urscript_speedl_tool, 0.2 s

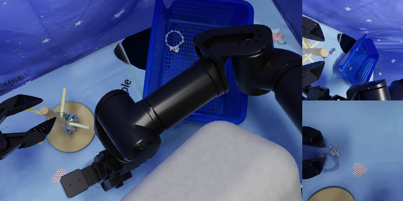R -133 977 -9, -32 93 -16, -45 0 89, 22. L -221 748 128, 61 62 49, 62 0 -78, 44. Camera 1012, 0 98 20, 100 0 0

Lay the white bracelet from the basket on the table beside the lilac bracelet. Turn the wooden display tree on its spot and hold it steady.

speedl(in_tool([0.023, 0.003, -0.096, 0.02, 0.13, -0.03]), a=5) # right
rq_move(193) # right
speedl(in_tool([0.005, 0.003, 0.001, 0.23, 0.01, -0.20]), a=5) # left
rq_move(133) # left
